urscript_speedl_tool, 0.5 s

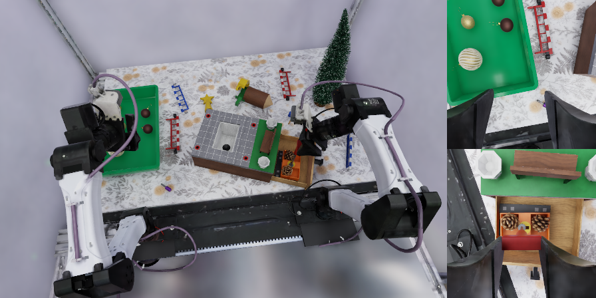R 228 703 369, -68 73 9, 20 7 98, 42. L -302 631 369, 6 66 75, 100 -1 -7, 63. Camera 881, -2 89 46, 100 2 0

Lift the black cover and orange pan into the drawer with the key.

speedl(in_tool([0.000, 0.002, 0.000, 0.00, 0.00, 0.00]), a=5) # right
rq_move(255) # right
speedl(in_tool([0.000, 0.000, 0.000, 0.00, 0.00, 0.00]), a=5) # left
rq_move(63) # left
